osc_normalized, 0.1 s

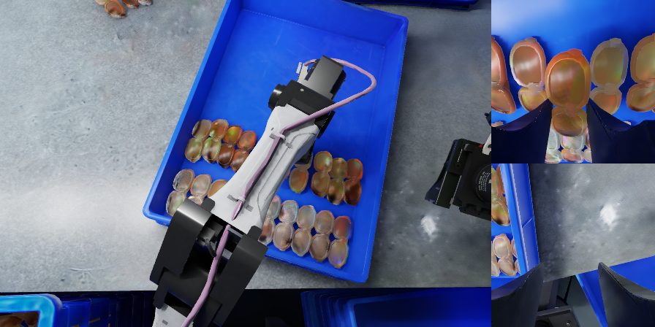R 286 -339 188, 38 -11 -92, -30 -95 -1, 55. L 408 -95 61, 25 -8 -96, -30 -95 0, 34. Camera 163 17 706, 33 -4 -94, -1 -100 4

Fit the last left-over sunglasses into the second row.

[0.000, 0.000, 0.000, 0.000, 0.000, 0.000, -0.28, 0.002, 0.000, 0.006, 0.002, -0.005, -0.007, 0.48]
